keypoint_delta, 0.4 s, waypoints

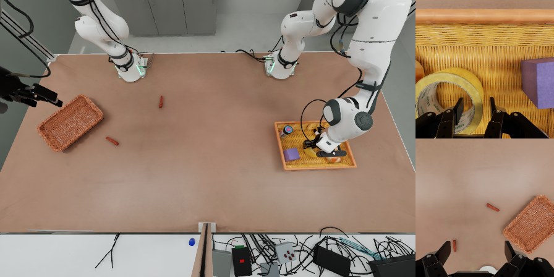R -545 471 288, 3 100 8, -100 2 3, 89. L 568 892 259, 0 100 0, -100 0 -3, 45. Camera 938, -1 94 33, 100 1 0

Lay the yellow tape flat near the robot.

L496501496542500502461500499
